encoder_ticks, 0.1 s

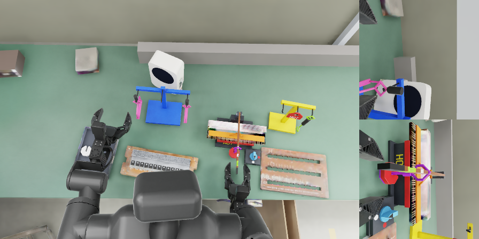R joints 52 -14 1 -114 -13 -16 -13, 289 -304 51, 95 -11 -30, -11 -99 1, 62. L joints 19 12 4 -137 13 38 -3, 487 229 212, 96 -15 -24, -15 -99 1, 108. Camera 0 -30 1278, 38 -1 -92, 1 -100 1
2638,1892,2065,754,1904,1865,1900,62,2263,2189,2092,491,2201,2475,2015,108

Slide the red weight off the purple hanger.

2597,1895,2090,773,1922,1862,1888,64,2263,2189,2092,491,2201,2475,2015,108
